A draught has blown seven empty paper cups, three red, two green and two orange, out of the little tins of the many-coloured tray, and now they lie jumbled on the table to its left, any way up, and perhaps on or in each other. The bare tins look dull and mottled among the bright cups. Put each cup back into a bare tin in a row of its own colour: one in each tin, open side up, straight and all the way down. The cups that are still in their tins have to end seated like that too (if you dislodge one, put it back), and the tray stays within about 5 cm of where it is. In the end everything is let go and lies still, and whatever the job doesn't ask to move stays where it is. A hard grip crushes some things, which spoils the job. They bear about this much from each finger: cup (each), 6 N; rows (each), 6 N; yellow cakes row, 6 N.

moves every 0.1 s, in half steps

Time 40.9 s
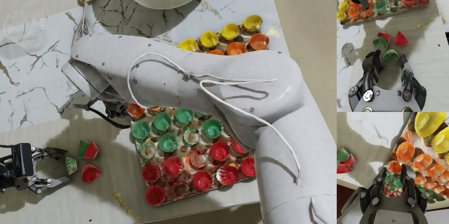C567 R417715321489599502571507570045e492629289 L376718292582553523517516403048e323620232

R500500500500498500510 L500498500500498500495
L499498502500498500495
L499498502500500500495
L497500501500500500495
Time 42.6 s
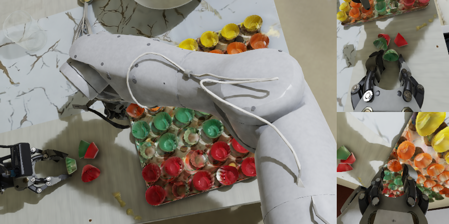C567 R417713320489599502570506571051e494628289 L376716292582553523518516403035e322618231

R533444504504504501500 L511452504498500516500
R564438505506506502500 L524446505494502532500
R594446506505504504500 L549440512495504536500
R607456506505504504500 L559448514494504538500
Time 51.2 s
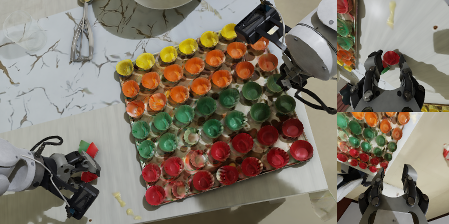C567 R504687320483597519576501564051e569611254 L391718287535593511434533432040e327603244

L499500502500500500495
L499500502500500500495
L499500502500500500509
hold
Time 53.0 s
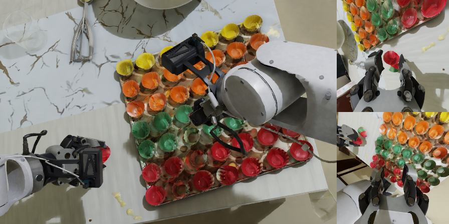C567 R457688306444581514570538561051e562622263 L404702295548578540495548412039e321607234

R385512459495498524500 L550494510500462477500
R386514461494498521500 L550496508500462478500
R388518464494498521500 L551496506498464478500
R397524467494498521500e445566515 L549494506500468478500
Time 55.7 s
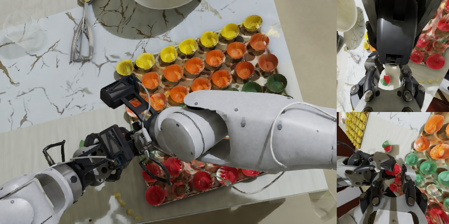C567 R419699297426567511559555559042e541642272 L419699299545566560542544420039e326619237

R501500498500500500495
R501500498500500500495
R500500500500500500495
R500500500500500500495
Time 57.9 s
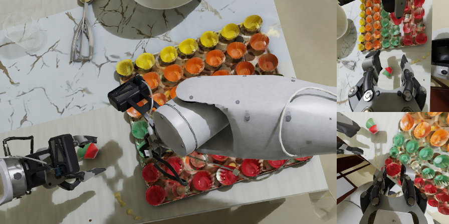C567 R437696294453588506570534563039e543631277 L404694293570563533519529406050e318609224

R557510492503488458500 L408528527489534485500
R553520490501488458500e467480530 L416542530488534487500e523532552
R550528491502490456500e459486529 L421550532488534487500e539548572
R540540491502492462500 L437558532490528488500
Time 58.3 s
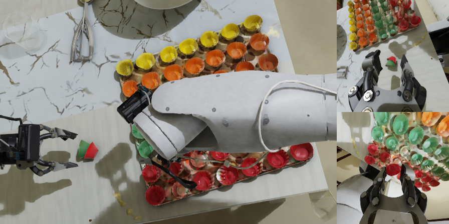C567 R449702291482598504572511568039e538627282 L388702298583555508496520402050e323615234

R530546494502492467500 L449566528489526489500
R519540496500494478500 L470558517491516495500
R504530500499496491500 L488546510497506501500
R502516501 L495522502
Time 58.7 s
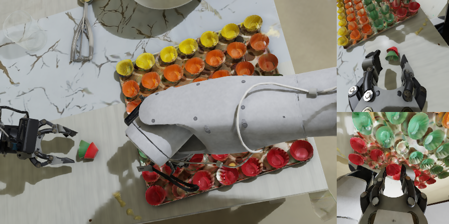C567 R453709291495600503571502571039e532627285 L383711301585552497486517402050e333624246

R500506500 L498508499
hold
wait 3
R497504501 L502504501500498500500
R497508501 L504510501
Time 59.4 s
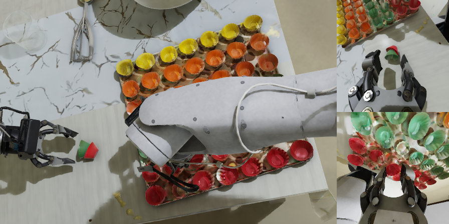C567 R452710291495600503571501571039e531627285 L383712301585553497486517402050e334624246

R500508500 L504508501
R500508500 L503506503
R500510500 L503506503500498500500
R500512500 L503510503
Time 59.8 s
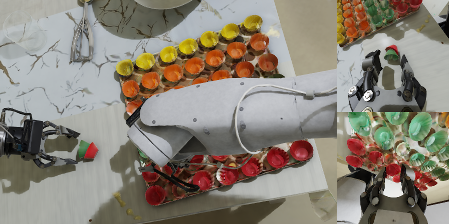C567 R452711291494600503571501571039e531628285 L383714301585553498487517402050e335626247

R501508498 L503506503
R501508498 L503506503
R500510500 L501506503
R500512500 L501510503
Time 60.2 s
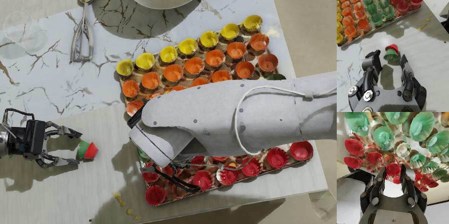C567 R452713291494600503571501571039e531629285 L384716301585553498487517402050e336627247

R500512500 L501510503
R501512498 L501512503
R501508498 L499508502
R501504498500500500514 L500504500500498500495
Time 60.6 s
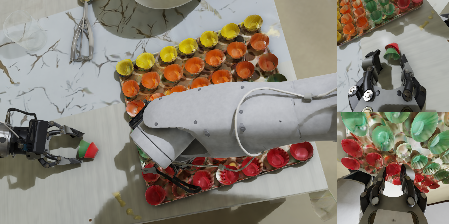C567 R452715291495600503571501571041e531630285 L384718302585553498487517402050e338629248

R500502500500500500513 L500500500500498500495
R500502500500500500508 L500498500501500498495
L499498502501500498495
L499500502500500500495
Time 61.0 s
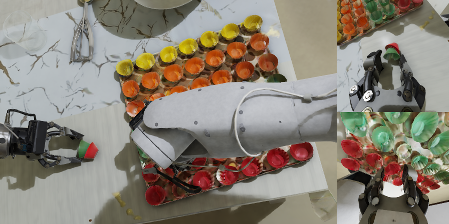C567 R452715291494600503571501571051e531630285 L384718302585552498488517402043e338629248

L500500500500500500495
L500500500500500500495
L500498500500500500495
L500498500500500500495
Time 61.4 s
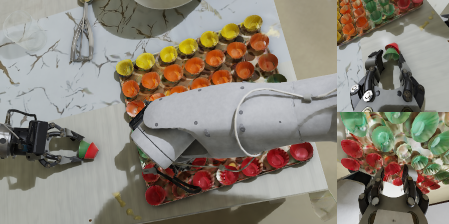C567 R452715291494600503571501571051e531630285 L384718301585552498488517402037e338629248

L499500502500500500495
L499500502500500500495
L500500500500500500495
L501500498500500500509
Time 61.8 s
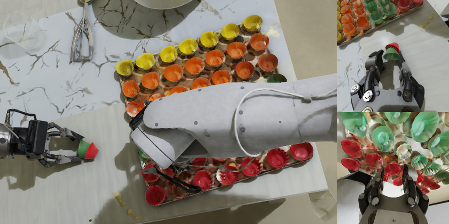C567 R452715291494600503571501571051e531630285 L384718302585552498488517402037e338629248

hold
hold
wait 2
R500484500 L499476502
R500468500 L499454502499500502500
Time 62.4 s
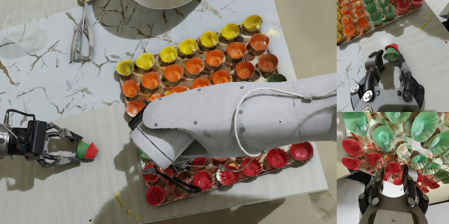C567 R452714291495600503570501571051e531629285 L384715301585553498488516402037e335626246

R514450509502502501500 L515424506500496517500
R525440518505504504500 L530406505499494530500
R545442528507506505500 L560394506502496535500
R560450533505504504500 L577408506501496541500
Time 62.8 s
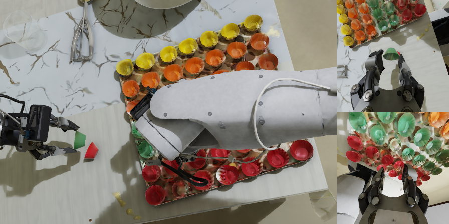C567 R458703294492599506571501570051e539623283 L390700303570571502490512401037e326612241

R569458539505504504500 L594424499500496545500
R570462541505506504500 L605432499498496551500e528436551
R572468540505506504500 L617446497496496556500e557434586
R572470542505506504500 L622456493494496562500e591436609
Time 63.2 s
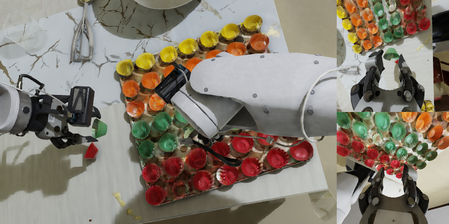C567 R472697302490599509572501569051e552618276 L407690305545589504494508401037e332602249

R572472540505506504500 L622474488493496564500e623448621
R572472542507506505500 L622486488496498561500e652464618
R574474541506506507500 L616502493497500552500
R574476541504506506500 L604516503497496548500
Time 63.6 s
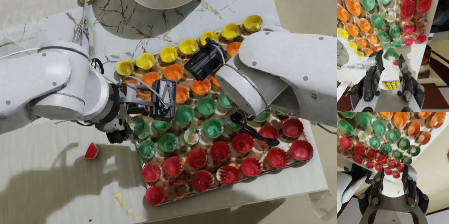C567 R485692309486598513573502568051e562614266 L429689304505600502497502400037e361597269

R575478544505508504500 L599536505497496548500
R575478545507508505500 L595552504497494548500
R571480540505506504500 L574572498498494540500
R566484536505506504500 L555582497499496532500
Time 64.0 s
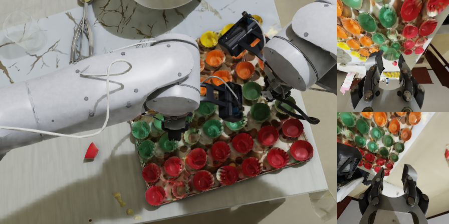C567 R499689317483597516575502566051e568611258 L446700306474597500500500400037e396605274

R545488528506506502500 L525568497498498516500
R532490518504506501500 L513550494
R514492509 L499524502
R507496505 L501510498
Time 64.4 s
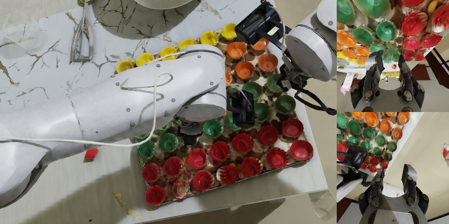C567 R504688320483597519577501564051e569610255 L448708305470595499501500400037e406613271

hold
hold
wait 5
L500504500
L500510500
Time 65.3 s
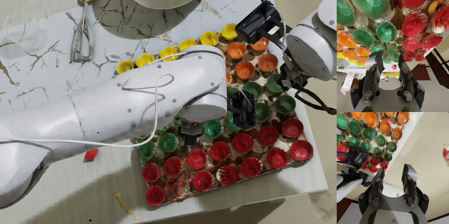C567 R504687320483597519577501564051e569610254 L448708305470595499501500400037e407613271

L501514498
L501514498
L501510498
L498510499
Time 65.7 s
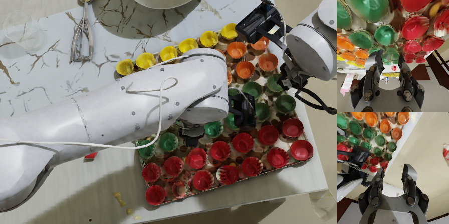C567 R504687320483597519577501564051e569610254 L448711305470595499501500400037e407615270

L498512499
L500510500
L500510500
L500510500
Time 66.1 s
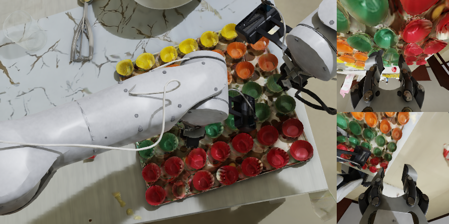C567 R504687320483597519577501564051e569610254 L448713305470595499501500400037e408616269

L500506500500500500516
L501502498500500500516
L500500500500500500511
hold
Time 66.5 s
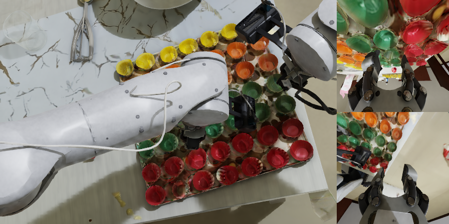C567 R504687320483597519577501564051e569610254 L448714305470595499501500400052e408616269

hold
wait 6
L500480500
L498460499500502496500
L476448502496508477500
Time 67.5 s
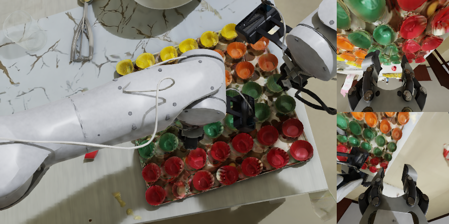C567 R504687320483597519577501564051e569610254 L448709304474597499499498400052e402613271

L454446502491512462500
L424454503491514456500
L415466498492514454500
L404480494491514456500
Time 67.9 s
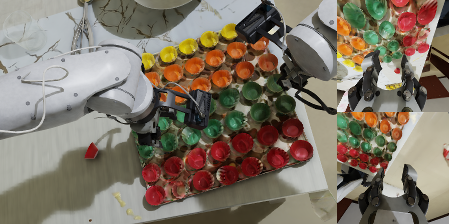C567 R504687320483597519577501564051e569610254 L434702304505600493486494401052e371604273

L406486494491514456500
L404494494489512455500
L402500493489510455500e382540432
L400508492488510457500
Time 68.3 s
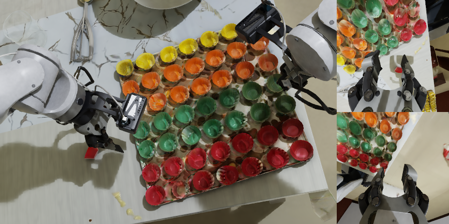C567 R504687320483597519577501564051e569610254 L415701302535592484472494404052e346607262

L401512495488510457500
L393518494489514455500
L377524492489518451500e494512493
L375536485485518449500
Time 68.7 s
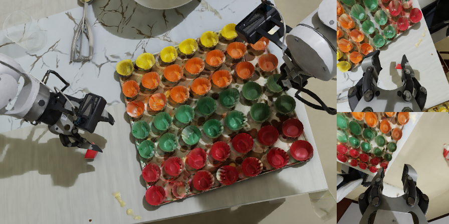C567 R504687320483597519577501564051e569610254 L404703304556580479466499406052e342608259

L373548475481522448500
L394550470483520459500e554578521
L412548467485518471500e559578518
L438534472489514485500e543556512
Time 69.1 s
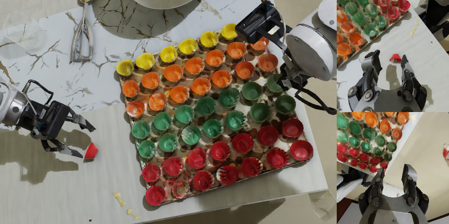C567 R504687320483597519577501564051e569610254 L390710301569565469458501409052e348617261

L469520486494506500500e520526503
L496504499
hold
hold
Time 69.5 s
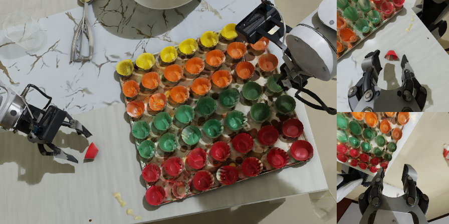C567 R504687320483597519577501564051e569610254 L388712300569565466456500410052e350621262

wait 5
L502506501
L502510501
L503514497501502498500
L503516497
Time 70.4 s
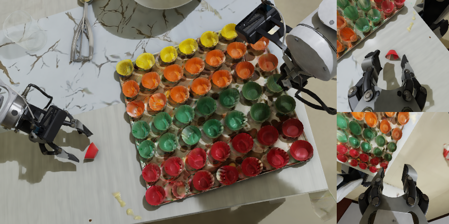C567 R504687320483597519577501564051e569610254 L388713301569564467456501410052e351622262

L501514496
L501514496
L501516498
L501516496
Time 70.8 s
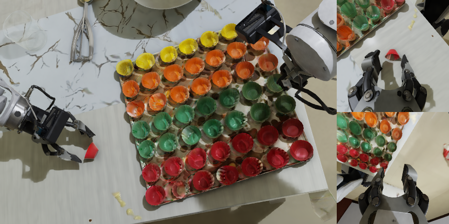C567 R504687320483597519577501564051e569610254 L389716301569564467456501410052e353625262

L500514496
L499514497
L501510498499502502495
L501506496499502502495
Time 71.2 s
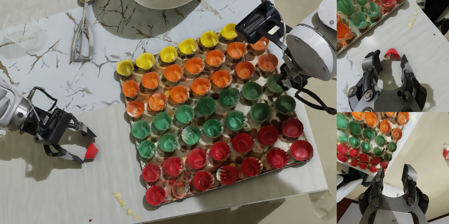C567 R504687320483597519577501564051e569610254 L388718301569565466456500410050e355627262

L501502498500500500495
L501502498500500500495
L501502498500500500495
L501500498500500500495
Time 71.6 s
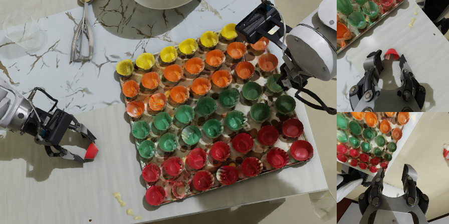C567 R504687320483597519577501564051e569610254 L389718300568565466455500410043e355627262

L500500500500500500495
L499500502500500500495
L500500500500500500495
L501502496498502499495
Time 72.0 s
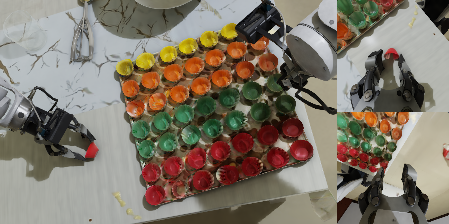C567 R504687320483597519577501564051e569610254 L389718300569564466455500410037e355627262

L501502498500500500495
L500502500500500500495
L501500498500500500495
L500502500500500500495
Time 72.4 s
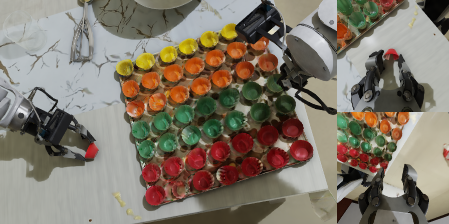C567 R504687320483597519577501564051e569610254 L389718300569565466456500410035e355627262

L500500500500500500509
hold
hold
hold
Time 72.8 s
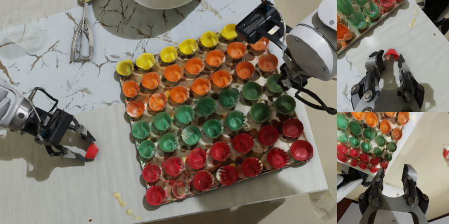C567 R504687320483597519577501564051e569610254 L389718300569565466455500410035e354626262

hold
L498478499499500502500
L500458500500498504500
L522442498507492520500
L543438488511486534500
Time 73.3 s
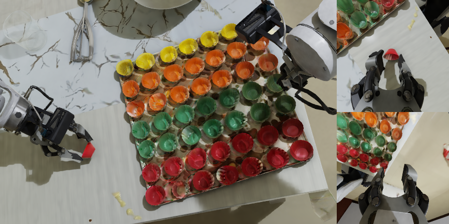C567 R504687320483597519577501564051e569610254 L389713300562573470460497408036e346615260

L572432474513486539500e429392467
L586436464515486546500e463396484
L598446451512484552500e500396506
L603454436511482560500e531400525
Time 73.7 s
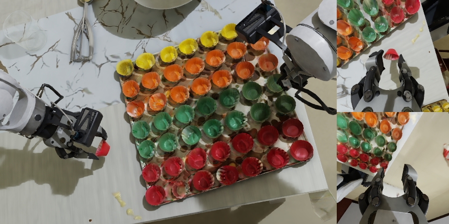C567 R504687320483597519577501564051e569610254 L402706298547587484470498405036e341601259

L607462425509480566500e565412544
L609468415508480569500e600426559
L604478411507480571500e630448569
L601484414508482569500e655474570
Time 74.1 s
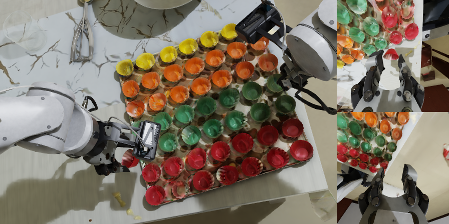C567 R504687320483597519577501564051e569610254 L421702289510599496487497401036e357591267

L600494427508486559500e669504557
L598504445508490546500
L580520464509488540500
L574528468508490535500
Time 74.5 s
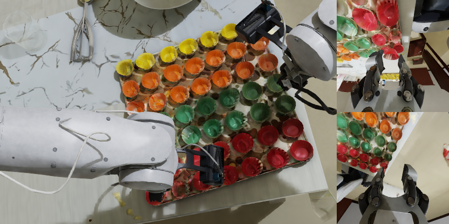C567 R504687320483597519577501564051e569610254 L437704279475597501499501400036e388595275

L546532481507494522500
L526532488503498510500
L505520498e511524498
L505508498e498514499
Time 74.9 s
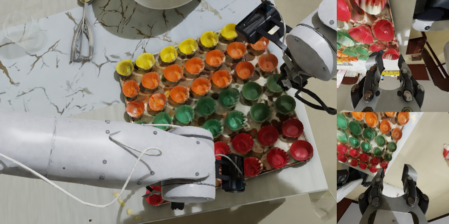C567 R504687320483597519577501564051e569610254 L442708276468595503500503400036e399601274

hold
hold
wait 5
L499504502
L497508501
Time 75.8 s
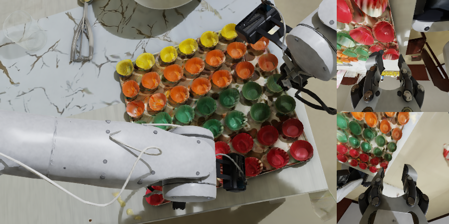C567 R504687320483597519577501564051e569610254 L442709277468595503500503400036e399602274

L498512499
L498516499
L498512499
L499512497
